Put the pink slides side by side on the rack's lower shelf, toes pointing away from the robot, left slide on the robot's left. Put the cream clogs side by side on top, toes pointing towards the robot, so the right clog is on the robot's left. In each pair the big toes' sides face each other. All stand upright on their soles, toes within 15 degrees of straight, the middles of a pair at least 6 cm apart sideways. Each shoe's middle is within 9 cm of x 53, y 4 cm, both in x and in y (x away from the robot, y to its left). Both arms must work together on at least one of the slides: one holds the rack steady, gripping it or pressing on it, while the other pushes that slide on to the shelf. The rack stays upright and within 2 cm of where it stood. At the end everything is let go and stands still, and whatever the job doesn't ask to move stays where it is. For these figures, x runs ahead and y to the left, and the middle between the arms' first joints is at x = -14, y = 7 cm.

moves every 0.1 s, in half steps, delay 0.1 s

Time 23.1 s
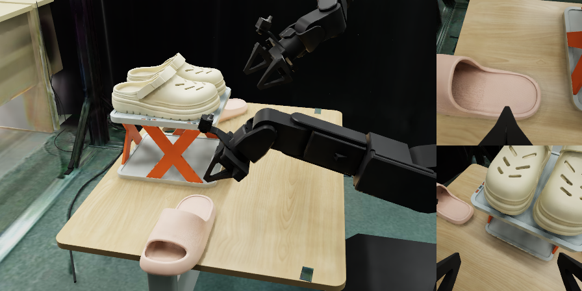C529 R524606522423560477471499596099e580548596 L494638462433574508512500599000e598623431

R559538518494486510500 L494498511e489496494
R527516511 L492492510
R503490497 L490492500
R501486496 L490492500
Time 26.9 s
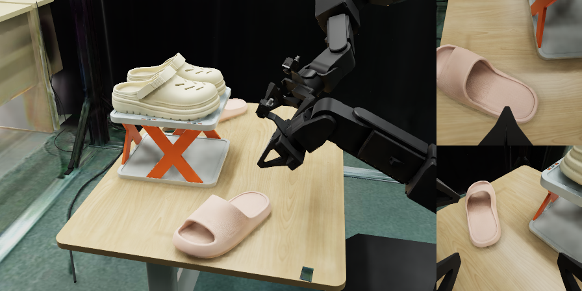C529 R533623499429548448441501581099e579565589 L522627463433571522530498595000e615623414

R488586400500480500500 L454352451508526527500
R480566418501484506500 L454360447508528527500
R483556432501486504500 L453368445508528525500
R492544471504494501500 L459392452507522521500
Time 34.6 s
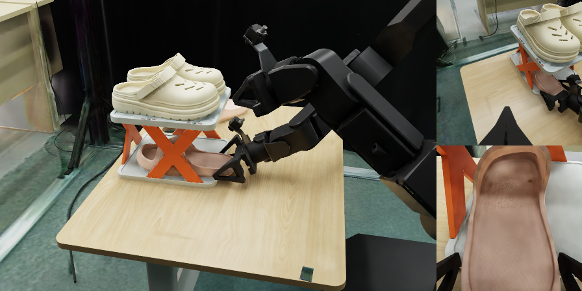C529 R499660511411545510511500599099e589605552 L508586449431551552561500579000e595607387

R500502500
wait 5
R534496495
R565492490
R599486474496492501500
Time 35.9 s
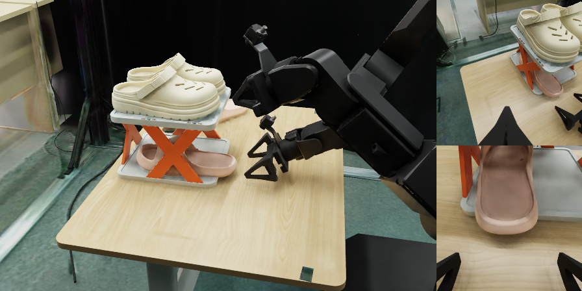C529 R521658511413548510512500599099e601610563 L508586449431551552561500579000e595607387

R545462623499490496460e566466635
R529462643501488494460e568448641
R512458649498490492460
R503466647499486486460 L492516530500506500500e489498505
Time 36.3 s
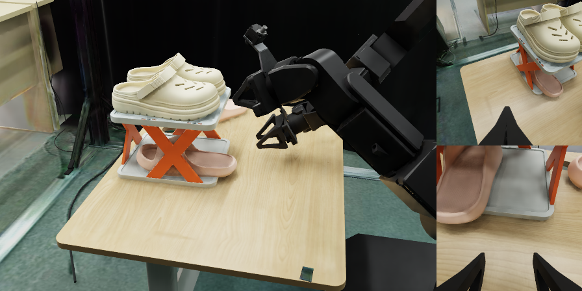C529 R528653535416554503504501600041e611602586 L508586449431551552561500579000e595607388

R484460653503486487468 L487534560500512498500e476504520
R470454660506488489488 L481554590497520495500
R473466659505488487500e532418571 L473558600499522496500
R478478669509492484500e530428555 L471562603499520494500
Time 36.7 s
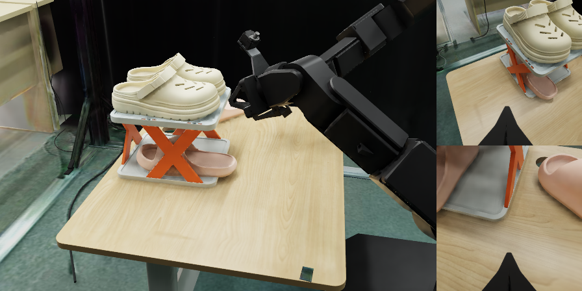C529 R526646560423563490489503599000e617585606 L506593462437551559568501573000e591608392

R478480679509496484500 L470566599496518493500
R475476675510496488500 L471564603497520495500
R473472678510500490500 L471564601497520495500
R480482654508502490500 L475556581496516493500
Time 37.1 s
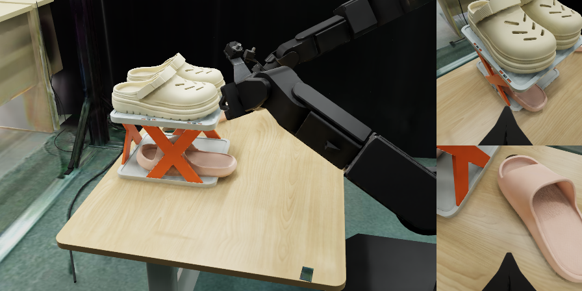C529 R521642587431571483479503598000e619572614 L501604483447552567578501562000e582609403

R485488630506504490500 L477548564497512495500
R499498578505504493500 L484526530498506498500
R505504540505506497500e504502501 L492512508
R510510508e508508500 L495502497
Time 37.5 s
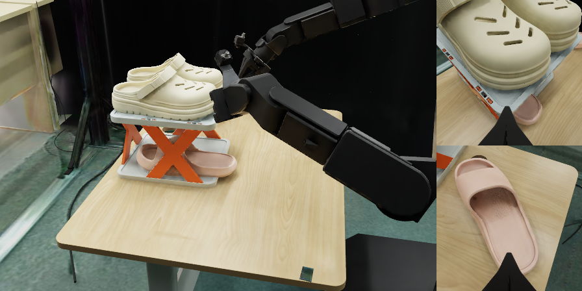C529 R517638607434574487481501598000e617566616 L499611494453554570583500556000e576608410

R507506503 L495500497
R508508498 L495500497
R507506496 L495500497
R508506498
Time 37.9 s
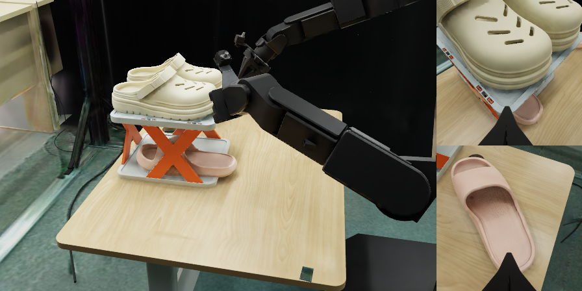C529 R517638608434574487481500598000e617566616 L498611494453554570583500556000e576608410

R506504501
hold
hold
hold
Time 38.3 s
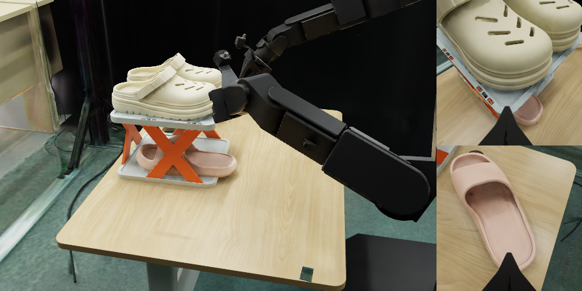C529 R518639608435575487481500598000e617567616 L498611494453554570583500556000e576608410

hold
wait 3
R481532496
R462562494500502500500
R456590497500508498500
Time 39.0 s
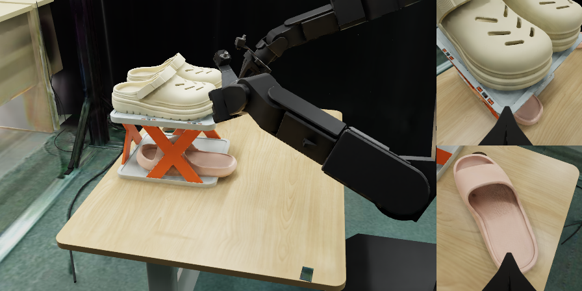C529 R516642607434574486480500598000e615568614 L498611494453554570583500556000e576608410

R467600497499506496500
R487582515501506496500
R501566531505508495500
R521534520505506497500
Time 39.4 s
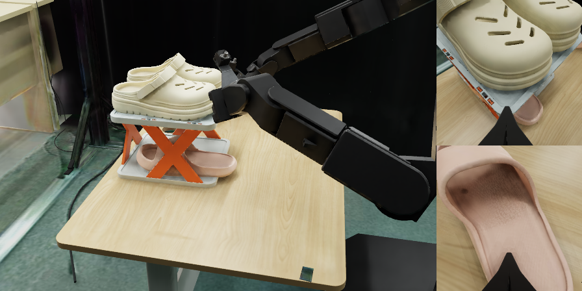C529 R510657603433573485480502598000e605577605 L498611494453554570583500556000e576608410

R546528502505506493500
R576528475500500492500
R597528466498498492500
R601528455498496492500e588516530
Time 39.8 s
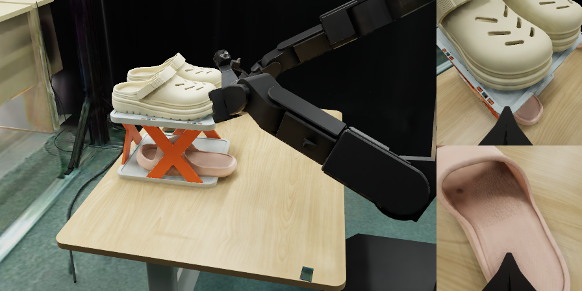C529 R514657604431572490485499599000e610577608 L498611494453554570583500556000e576608410

R598528444498494492500e580516521
R587528448498496492500
R577528450498494490500
R554496468497494495500
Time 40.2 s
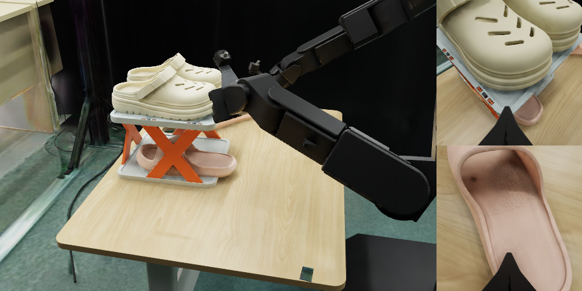C529 R528657598431572491485499599000e624578613 L498611494453554570583500556000e576608410

R537466484497494497500
R535426511494488518540
R532394532491482541540
R546422553491484541540
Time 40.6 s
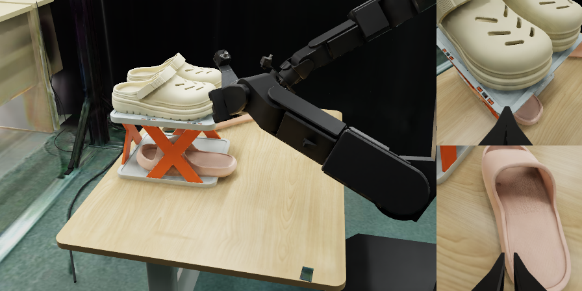C529 R535648594426565480476501597019e632573617 L498611494453554570583500556000e576608410

R550458552490484539540e552474515
R529494530494492520540e527498502
R513516530500504500540
R500504516502504500526
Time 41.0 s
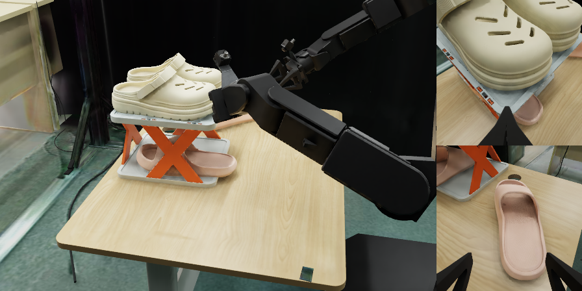C529 R543639599417546469465501594082e641567621 L498611494453554570583500556000e576608410

R497500513502504500511
R496498509
R496498509
R498500509
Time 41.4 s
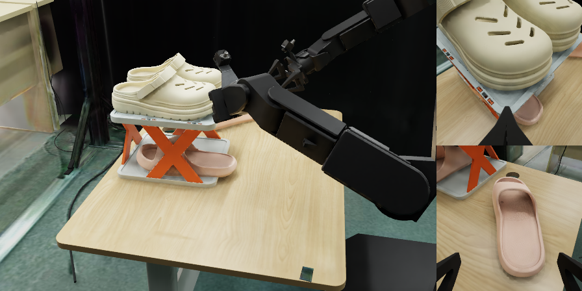C529 R543639600417546469466501594099e642567620 L498611494453554570583500556000e576608410

R498500509
R497498507
R498498502
hold
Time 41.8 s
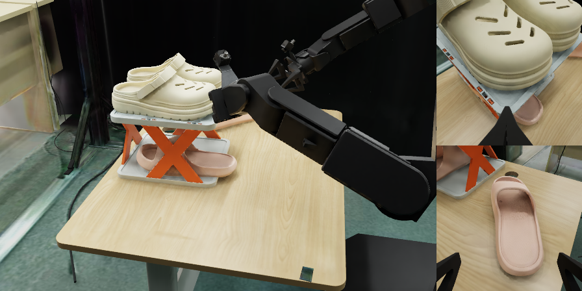C529 R543640601417546470466501594099e641568620 L498611494453554570583500556000e576608410

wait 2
R493530508500494500500 L487508517
R487560517500490500500 L474518532
R472596522502492498500 L475528534
R468614515501490496500 L487534536
R459594511 L498528521
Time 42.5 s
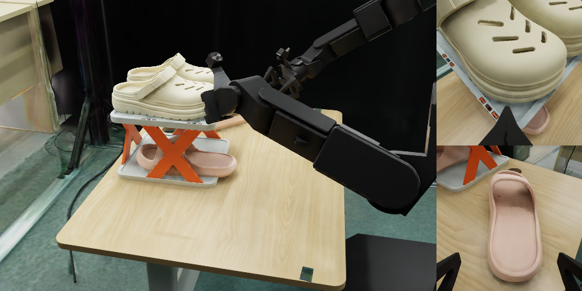C529 R539649603418544462458500591099e633574617 L494614497452554569583501556000e573607413

R457570507503504493500 L500514510
R465544497 L502498508
R470534494 L502496510
R485522489502498498471 L502496510
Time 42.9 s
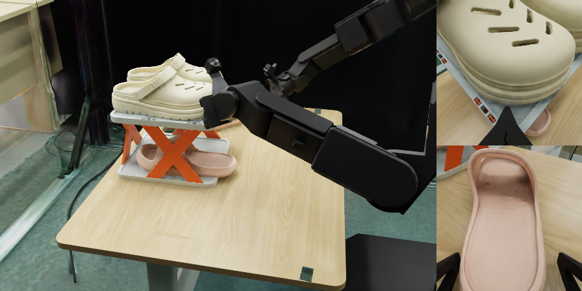C529 R530660603419545463459500591099e619582609 L493617498453555569583500556000e573607414

R498516490500498498471 L502496510
R505510497502498498480 L502496508
R505510497502498498480 L501498504
R507510492502498498480
